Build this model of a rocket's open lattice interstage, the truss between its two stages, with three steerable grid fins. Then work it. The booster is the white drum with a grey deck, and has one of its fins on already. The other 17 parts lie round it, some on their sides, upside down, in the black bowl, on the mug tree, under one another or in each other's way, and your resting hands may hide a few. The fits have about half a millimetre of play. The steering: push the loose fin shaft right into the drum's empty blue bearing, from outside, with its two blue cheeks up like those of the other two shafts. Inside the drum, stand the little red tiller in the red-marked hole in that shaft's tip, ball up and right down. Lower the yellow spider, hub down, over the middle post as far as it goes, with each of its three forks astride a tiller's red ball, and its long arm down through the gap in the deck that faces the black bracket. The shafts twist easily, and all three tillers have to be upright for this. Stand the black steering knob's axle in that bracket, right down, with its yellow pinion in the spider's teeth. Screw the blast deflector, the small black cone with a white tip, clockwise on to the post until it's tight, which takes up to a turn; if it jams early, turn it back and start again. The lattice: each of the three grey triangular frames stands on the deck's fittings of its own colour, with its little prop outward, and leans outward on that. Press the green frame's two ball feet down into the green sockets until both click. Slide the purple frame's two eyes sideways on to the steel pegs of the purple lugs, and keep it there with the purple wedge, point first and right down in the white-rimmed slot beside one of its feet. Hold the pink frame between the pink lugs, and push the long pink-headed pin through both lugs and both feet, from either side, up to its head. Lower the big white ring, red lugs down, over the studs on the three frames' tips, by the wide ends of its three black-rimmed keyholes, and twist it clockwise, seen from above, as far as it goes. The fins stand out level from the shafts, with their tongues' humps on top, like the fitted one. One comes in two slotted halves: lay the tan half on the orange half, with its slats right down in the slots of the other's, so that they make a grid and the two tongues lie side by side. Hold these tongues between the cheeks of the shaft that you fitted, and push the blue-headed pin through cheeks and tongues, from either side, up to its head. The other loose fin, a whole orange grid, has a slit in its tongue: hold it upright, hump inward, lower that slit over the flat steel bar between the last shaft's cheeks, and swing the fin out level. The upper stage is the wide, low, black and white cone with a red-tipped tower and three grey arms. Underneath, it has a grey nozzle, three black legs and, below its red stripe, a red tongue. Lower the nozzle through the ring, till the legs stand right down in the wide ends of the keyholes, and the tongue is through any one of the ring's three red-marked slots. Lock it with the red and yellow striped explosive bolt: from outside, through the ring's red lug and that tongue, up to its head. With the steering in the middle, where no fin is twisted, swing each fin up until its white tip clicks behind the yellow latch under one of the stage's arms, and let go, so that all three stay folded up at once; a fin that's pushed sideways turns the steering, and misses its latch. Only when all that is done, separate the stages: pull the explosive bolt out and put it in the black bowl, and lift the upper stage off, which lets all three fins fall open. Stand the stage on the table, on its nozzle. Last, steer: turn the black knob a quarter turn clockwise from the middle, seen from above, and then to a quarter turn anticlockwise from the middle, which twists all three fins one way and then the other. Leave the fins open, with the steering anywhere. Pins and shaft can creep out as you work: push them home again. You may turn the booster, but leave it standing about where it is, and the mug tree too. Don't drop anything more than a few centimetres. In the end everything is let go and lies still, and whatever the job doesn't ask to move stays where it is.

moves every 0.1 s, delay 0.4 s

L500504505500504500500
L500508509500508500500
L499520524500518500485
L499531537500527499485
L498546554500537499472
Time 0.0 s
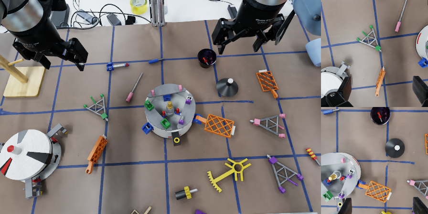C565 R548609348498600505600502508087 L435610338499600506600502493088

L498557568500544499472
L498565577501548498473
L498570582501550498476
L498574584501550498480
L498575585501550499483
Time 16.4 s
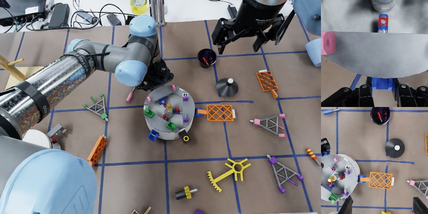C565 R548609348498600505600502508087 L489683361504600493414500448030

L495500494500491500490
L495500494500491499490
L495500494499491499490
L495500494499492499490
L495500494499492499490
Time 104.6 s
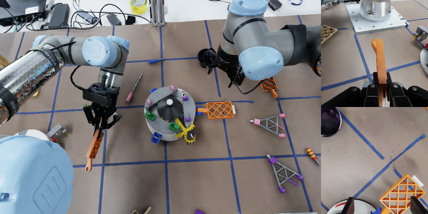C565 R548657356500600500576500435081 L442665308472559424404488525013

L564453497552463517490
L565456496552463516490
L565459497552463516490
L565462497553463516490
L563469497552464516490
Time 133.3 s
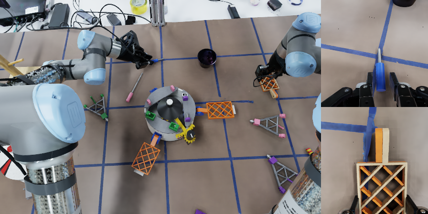C565 R611699382500600500401500486066 L484694408572567520527500404028

L501501500500500500485
L500501500500500500488
L500501500500500500488
L500501500500500500488
hold
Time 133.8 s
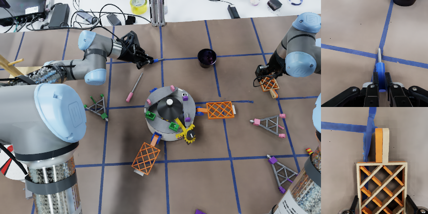C565 R611699382500600500401500486066 L485695408572567520527500404013

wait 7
R500493499 L500494499
R500486499 L500487499
R500474499 L499476499
R500462500 L499464499
R493453500500499500490 L498455496498499499490
R485448500500498500490 L497449493495499498490
R463446500500496500490 L492448481489497495490
R444445500500494500490 L487448471483496493490
R423450500501492500490 L478453450474494489490
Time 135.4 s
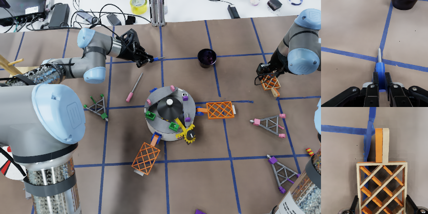C565 R611694381500600500401500486066 L485691408572567520527499404013

R409454500501490500490 L471458433467492485490
R399460500501490500490 L465466419461490483490
R393465499500489500490 L461472409458489481490
R390469499500489500490 L459478404456489480490
R388473499500490500490 L459482401456489480490
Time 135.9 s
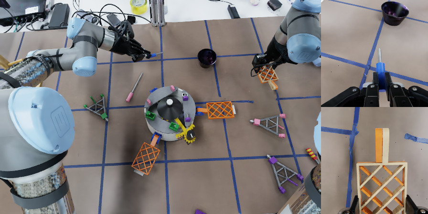C565 R601680381500600499402500482066 L483678403574566514529488405013

R387476499500490500490 L458486400455489480490
R386479499500490500490 L458488400456489480490
R385482498500490500490 L461490407459490482490
R385484498500490500490 L464491414462490483490
R384486498500490500490 L472492432471492487490
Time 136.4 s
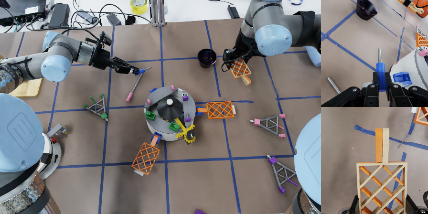C565 R566669381500600500405500470066 L471670374586551495531441426013

R385488498500490500490 L478493447479494490490
R384491499500490500490 L486494466487496494490
R384493499500490500490 L492495479493498496490
R388498499500490500490 L495496489497499498490
R391502498500490500490 L498497495
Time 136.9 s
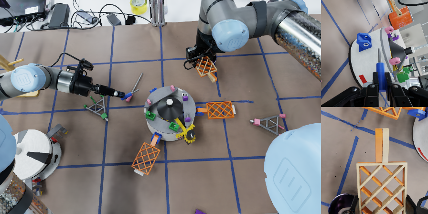C565 R532663380500600500408500460066 L460668347595530488523411459013

R404509498500492500490 L498498497
R415515498500493500490 L499498499
R433523499500495500490 L499498499
R448529499500496500490
R466534500
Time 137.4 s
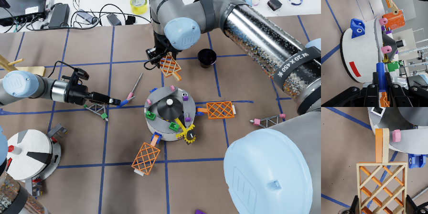C565 R501662379500600500412500452066 L458667340596525488520407468013

R479536500
R489534500
R495532500
R498524500
R499516500
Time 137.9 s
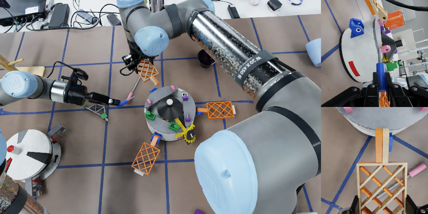C565 R479668378500600500416500446066 L458667340596524488519407468013

R500509500
R500505500
R500503500
hold
hold
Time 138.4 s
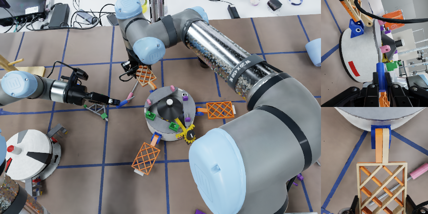C565 R476677379500600500416500446066 L458667340596524488519407467013

hold
hold
hold
R501501499
R501503499
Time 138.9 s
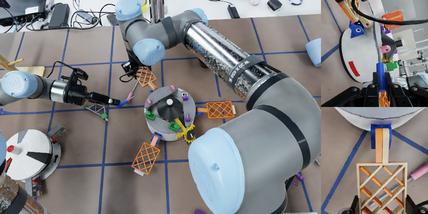C565 R476678379500600500416500446066 L458667340596525488520407467013

R501505499
R501505500
R501505500
R500505500
R501505500
R500504500
R500503500
R500502500
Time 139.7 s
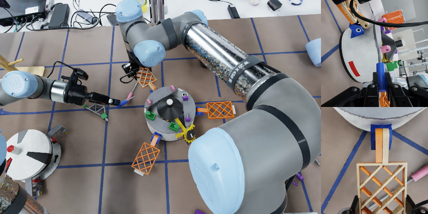C565 R476679378500600500416500446066 L458667340596525488519407467013

hold
hold
hold
hold
R500504501
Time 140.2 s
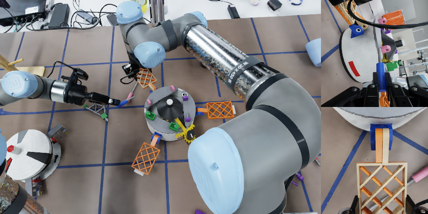C565 R476680378500600500416500446066 L458667340596525488519407467013

R500507501
R500509500
R501509500
R501508500
R501506500
R501504501
R501503501
R500501501
R501501501
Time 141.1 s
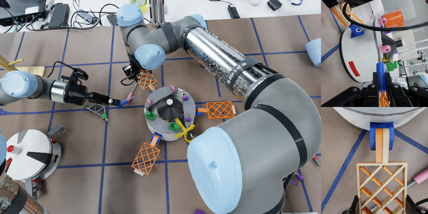C565 R476683378500600500416500446066 L458667340596524488519407467013

R501500500
hold
hold
hold
hold
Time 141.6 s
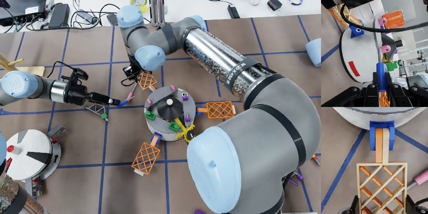C565 R476684378500600500416500446066 L458667340596524488519407467013

hold
L503506502
L505512503
L512523507
L517534510499500501490
L522535513
L525534515
L527525516
L528517517
L526510516
L525506515
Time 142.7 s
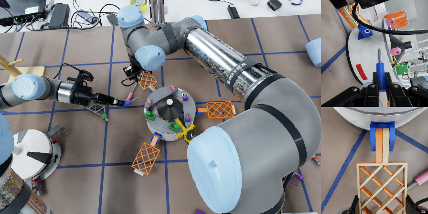C565 R476684378500600500416500446066 L460672342596525488520408467013

L518503511
L512502507
L507501504
L503501502
L502501501
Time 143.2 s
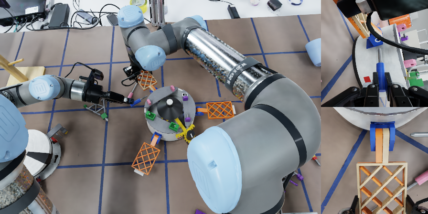C565 R476684378500600500416500446066 L469678347596525488520407468013

hold
hold
hold
hold
hold
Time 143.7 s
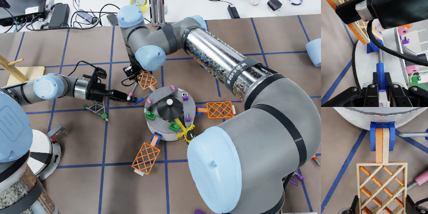C565 R476684378500600500416500446066 L471679348596525488520407468013

L501500501
R500500501501501500490 L502500503
L503500504500499500490
L504500504
L505500504
L505500503
L505500503
L505500503
L505500503
L505500503
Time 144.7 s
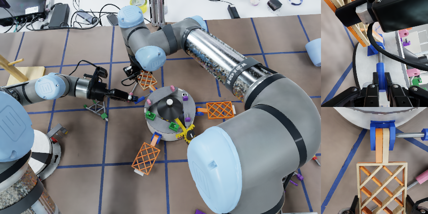C565 R476684379500600501416500446066 L472679350596525488521407468013

L504500503
L504500502
L503500502
L502500501
hold
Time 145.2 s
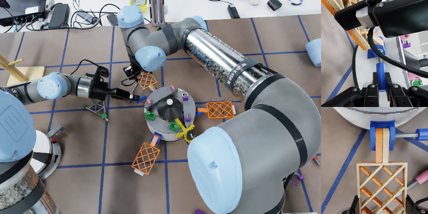C565 R476684378500600501416500446066 L474679350596525489521407468013

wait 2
L502500501
L504500503
L507500505
L509499506
L510499507
L511499507
L510500506
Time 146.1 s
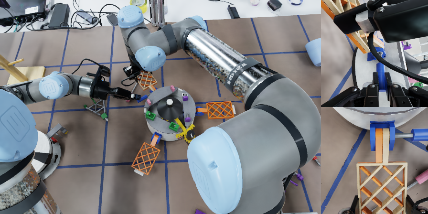C565 R476684378500600501416500446066 L475679351596525489521407468013

L509500505
L507500504
L505500503
L503500502
L502500501
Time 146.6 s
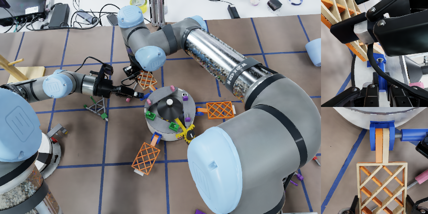C565 R476684378500600501416500446066 L478679353596525489521407468013

hold
hold
hold
hold
R500500500500500500514 L500500500499500501514
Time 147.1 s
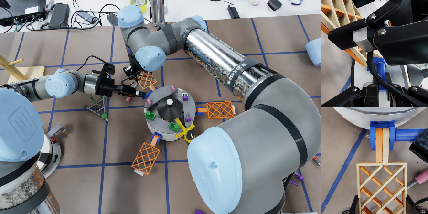C565 R476684378500600501416500446066 L479679354596525489521407468013

R500500499500500500512 L500500500499500501508
R500500499500500500512 L500500500500500501508
R500500499500500500512 L500500500500500500508
R500500500500500500510
hold
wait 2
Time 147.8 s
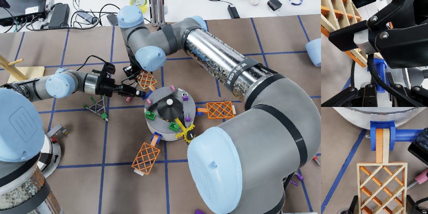C565 R476684378500600501416500446068 L479679354596526489521407469018

hold
hold
hold
hold
hold
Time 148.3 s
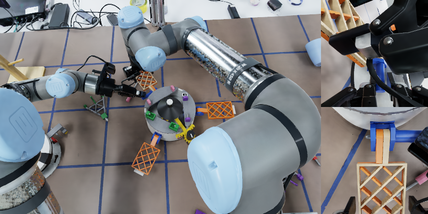C565 R476684378500600501416500446078 L480679354596526488521407469020

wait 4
R500493499
R500486499
R500474500
R499464500
R504458504500499500500
R508455508500498499500
R523456509500495497494 L493498501
R536457509500493495494 L486496502
R558462501500489493484 L475493503
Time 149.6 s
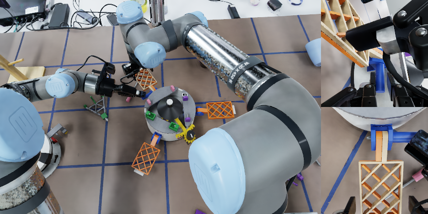C565 R476679378500600501416500446078 L479679354596525489521407469020

R575466493499485490484 L465490505
R590475483498483489481 L458488506500500502500
R599482475497481488482 L453486507501500503500
R604489469496480487483 L453485507503499510500
R606494464496480487484 L455484507505498517500
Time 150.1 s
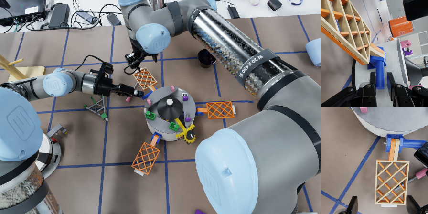C565 R484666380503600501419503441072 L477678354596525489521407469020

R606499460494480487484 L462485506508496528500
R605502457493481488485 L470486504510494538500
R604506455492481488488 L479487504513492548507
R603508453491481489490 L487487504515491555507
R602510450490481489500 L494489504517490559507
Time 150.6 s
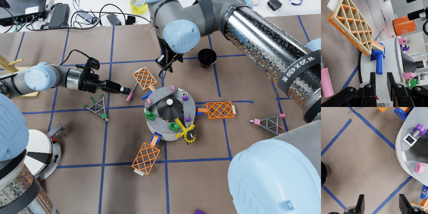C565 R513660374516599500433511427050 L463674356594533490528410467020

R601512448490482490500 L498491505518489562507
R599516446489482490500 L502497506518489560500
R597519444488483490500 L504503506518489557500
R591524443488484491500 L505512507515491546500
R585528442488485492500 L505520507512493535500
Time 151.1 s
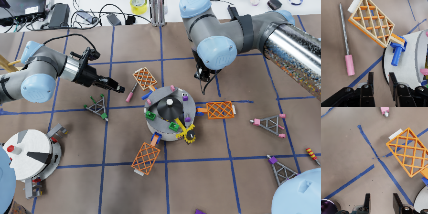C565 R545661361528596497451512414036 L458672356566575500569439461027

R571532446489488494500 L505529507508496522500
R559535451491490495500 L505538506505498513500
R542536458494493497500 L504544506503499507500
R530537465496496498500 L504547505501500503500
R521537474498498499500 L503544504
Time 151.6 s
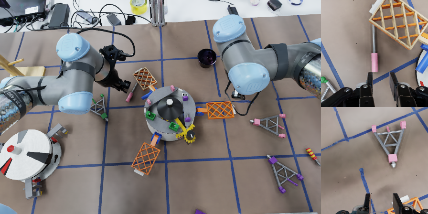C565 R573667345539592492468505405036 L459674358517597517592490463028

R515537481 L503539504
R513537488 L502529502
R512539491 L501519501
R511536494 L501511500
R510534495 L501507500
